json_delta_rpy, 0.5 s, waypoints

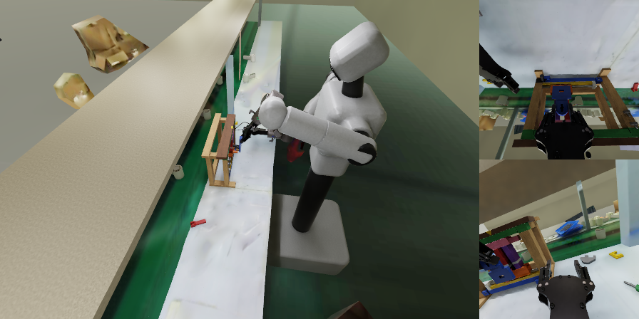R 426 -253 94, 100 4 3, 4 -94 -34, 59. L 419 -84 166, 49 1 -87, -4 100 -1, 32. Camera 303 798 906, 10 -70 -71, -99 -15 0

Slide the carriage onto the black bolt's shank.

{"right": {"position": {"x": 0.0, "y": 0.1, "z": 0.0}, "rotation": {"roll": 0.0, "pitch": 0.0, "yaw": 0.1}}, "left": {"position": {"x": 15.9, "y": 1.3, "z": 1.4}, "rotation": {"roll": 0.3, "pitch": -0.7, "yaw": 0.0}, "grip": 0.00}}
